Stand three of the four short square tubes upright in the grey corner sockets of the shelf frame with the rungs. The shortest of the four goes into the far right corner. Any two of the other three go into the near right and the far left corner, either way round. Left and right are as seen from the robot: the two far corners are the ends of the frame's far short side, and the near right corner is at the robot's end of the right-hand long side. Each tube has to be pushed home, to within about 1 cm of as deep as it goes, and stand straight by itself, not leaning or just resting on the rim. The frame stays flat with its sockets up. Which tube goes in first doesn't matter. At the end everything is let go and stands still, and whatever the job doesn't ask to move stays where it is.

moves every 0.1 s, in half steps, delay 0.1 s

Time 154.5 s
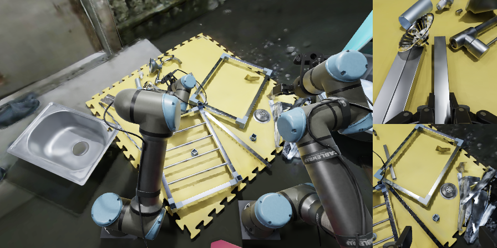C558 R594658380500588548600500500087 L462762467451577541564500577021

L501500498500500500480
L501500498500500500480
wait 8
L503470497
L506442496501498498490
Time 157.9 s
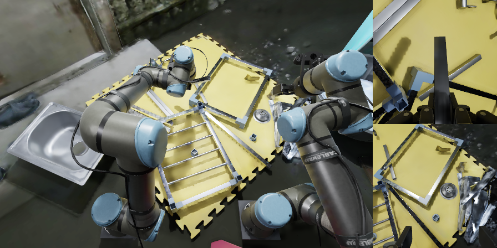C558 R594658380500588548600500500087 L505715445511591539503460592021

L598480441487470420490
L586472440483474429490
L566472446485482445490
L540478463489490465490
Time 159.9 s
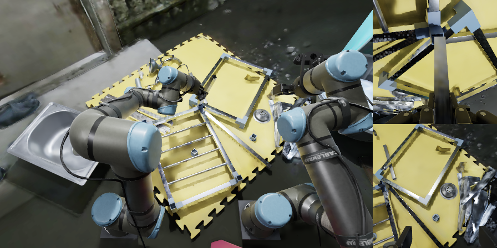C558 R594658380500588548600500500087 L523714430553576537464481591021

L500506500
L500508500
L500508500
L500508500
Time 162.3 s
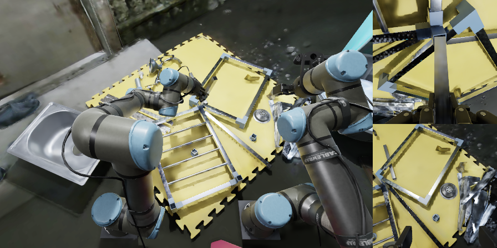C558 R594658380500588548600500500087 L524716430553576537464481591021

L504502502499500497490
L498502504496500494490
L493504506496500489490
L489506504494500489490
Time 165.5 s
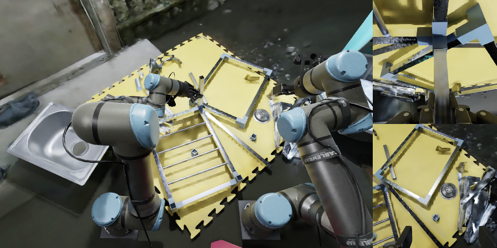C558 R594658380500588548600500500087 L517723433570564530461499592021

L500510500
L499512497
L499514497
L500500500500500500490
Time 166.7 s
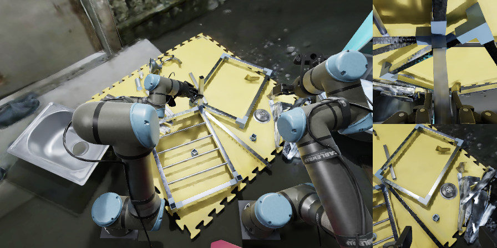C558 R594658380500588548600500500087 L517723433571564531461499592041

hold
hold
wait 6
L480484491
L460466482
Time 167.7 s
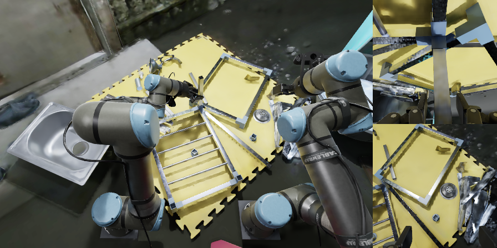C558 R594658380500588548600500500087 L517723433571564530461499592043

L440444473
L434436471
L456456480
L482480492
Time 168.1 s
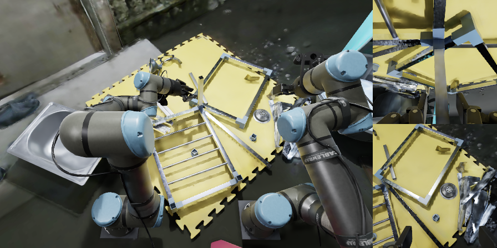C558 R594658380500588548600500500087 L506713428571564531461499592043

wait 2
L499504502501500503500
L495514506505504509500
L487532514509508519500
L479546523516512529500
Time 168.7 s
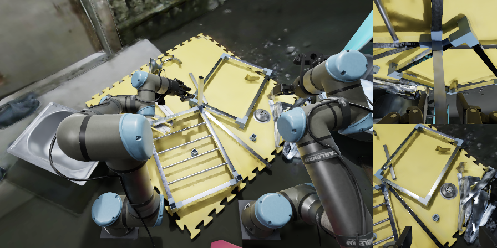C558 R594658380500588548600500500087 L505716429568567531464494593043

L472560529519516537500
L463570534522520545500
L457578538523526552500
L449580541524530559500
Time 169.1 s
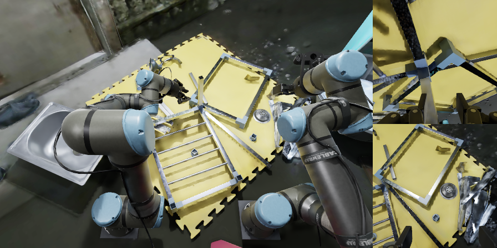C558 R594658380500588548600500500087 L499728435552579533479475594043

L442580542524534563500
L436576540521538566500
L433570538517542569500
L433562538513544569500
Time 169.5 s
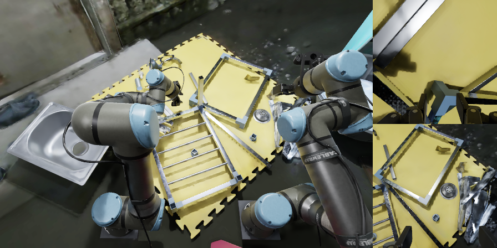C558 R594658380500588548600500500087 L487743442524590535516460590043

L432554535511544568500
L434544534506542566500
L438534531502540564500
L444524528499538561500
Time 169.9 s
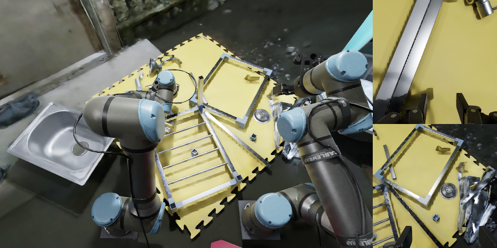C558 R594658380500588548600500500087 L476751447498593537550469581043

L449518521498536554500
L459510519497530547500
L467504516496524538500
L476500514496518529500
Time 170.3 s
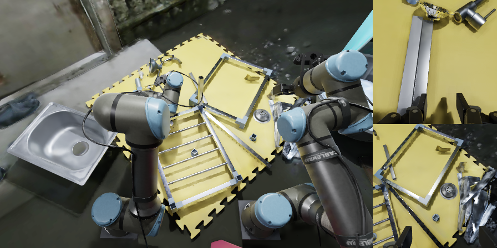C558 R594658380500588548600500500087 L467754451473588538575494566043

L485500509497510516500
L496500505499504508500
hold
hold
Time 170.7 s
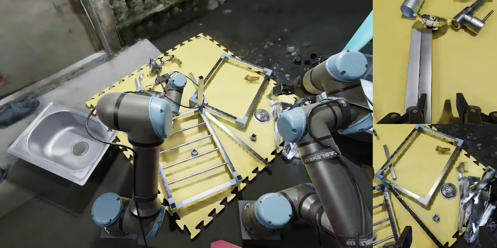C558 R594658380500588548600500500087 L465754452469587538578500563043

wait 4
L500502500
L498504499
L498504499
L498506499
L498508499
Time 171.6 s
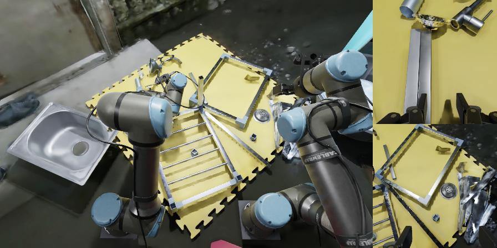C558 R594658380500588548600500500087 L465755452468587539578500563043

L496508498
L497506497
L497504497
L496506498
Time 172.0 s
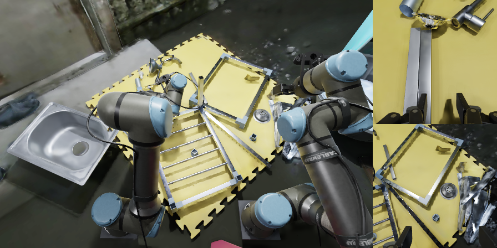C558 R594658380500588548600500500087 L465755452468587539578501563043

L498506499
L496508498
L497508497
L497508497
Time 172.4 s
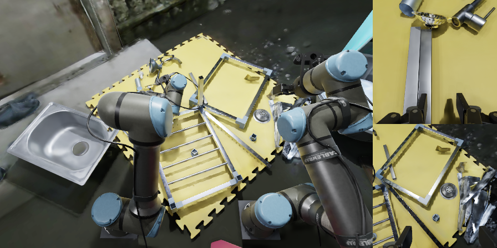C558 R594658380500588548600500500087 L465756452468587539578501563043

L499506497
L498506499
L498506499
L498506499
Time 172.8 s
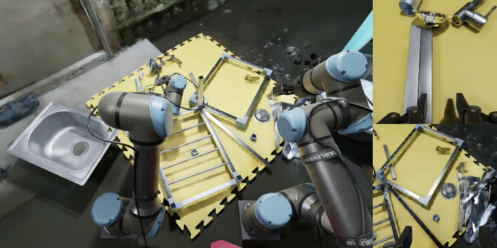C558 R594658380500588548600500500087 L465757452468587539578501563043

L498506499
L498508499
L499508497
L499508497
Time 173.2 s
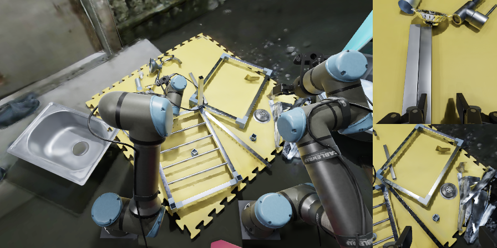C558 R594658380500588548600500500087 L465758452468587539578501563043

L499506497
L498506499
L500500500
hold
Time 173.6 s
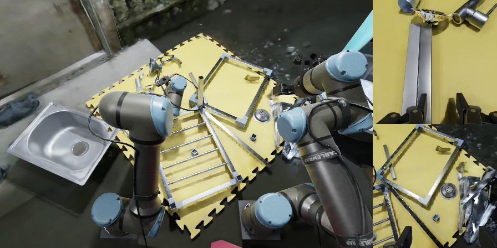C558 R594658380500588548600500500087 L465758452468586539578500563043

L500498500
L500496500
hold
hold
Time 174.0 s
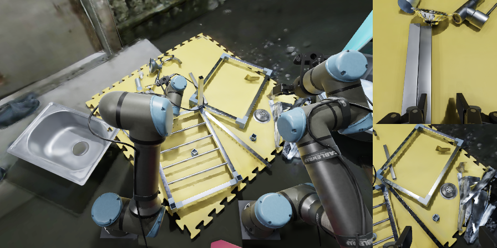C558 R594658380500588548600500500087 L465758452468587538578501563043

hold
L501498503
L505498504
L508500508
L510504507
L509508509
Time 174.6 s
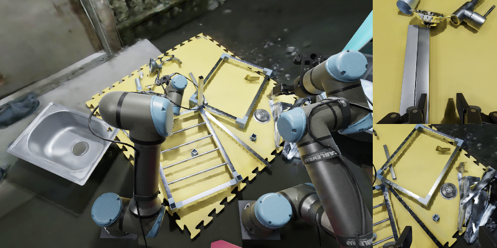C558 R594658380500588548600500500087 L466758453468587539578500563043

L511508509
L511506509
L506506505
L505506504
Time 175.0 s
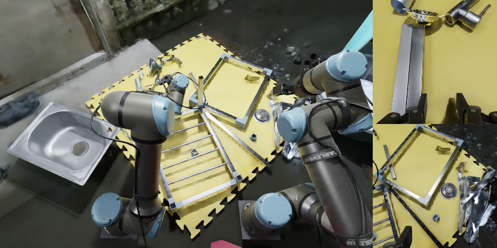C558 R594658380500588548600500500087 L467758455468587539578500563043

L506508505
L508506508
L506508505
L505506504
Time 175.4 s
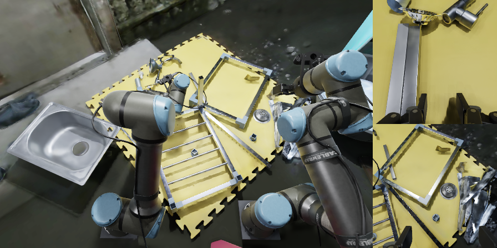C558 R594658380500588548600500500087 L468759456468587539578500563043

L505508504
L505506504
L503508503
L503506503
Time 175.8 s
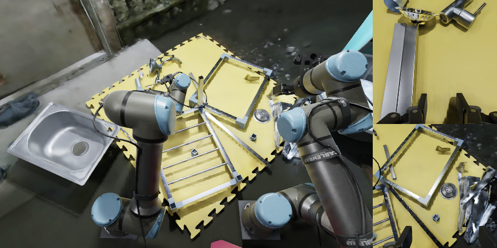C558 R594658380500588548600500500087 L469760457468587539578500563043

L503506503
L505506504
L503508503
L503508503
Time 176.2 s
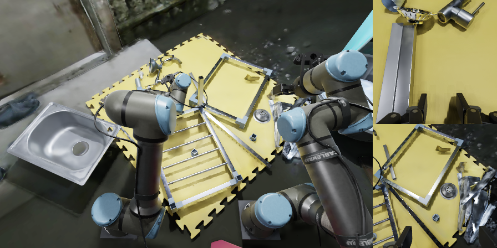C558 R594658380500588548600500500087 L470760458468587539578500563043

L501506503
L503506503
L503506503
L503508503
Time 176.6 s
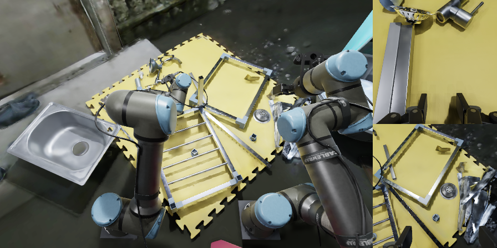C558 R594658380500588548600500500087 L470761458468587539578500563043

L503506503
L503508503
L502506501
L500506500
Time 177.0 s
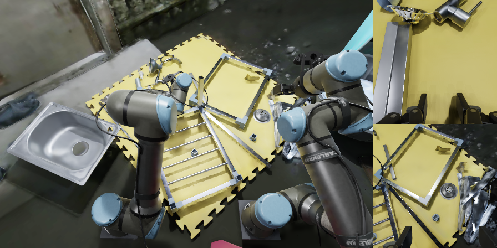C558 R594658380500588548600500500087 L471761459468587539578500563043

L500504500
L498506499
L500500500
hold
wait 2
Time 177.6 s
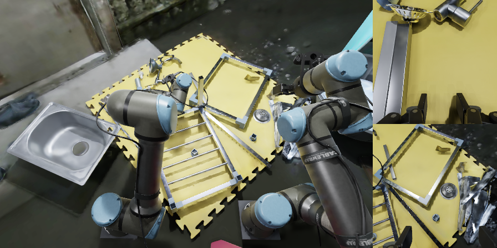C558 R594658380500588548600500500087 L471762459468587538578501563043

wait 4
L492478508500500500508
L486456516500500500508
L474456515502500501516
L471476507504500500509
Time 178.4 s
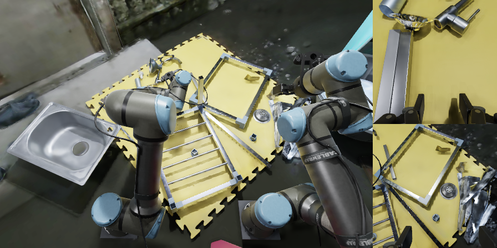C558 R594658380500588548600500500087 L469756461468586539578500563051

L467490501504500500508
L468492499
L477494498
L476498496502500501508
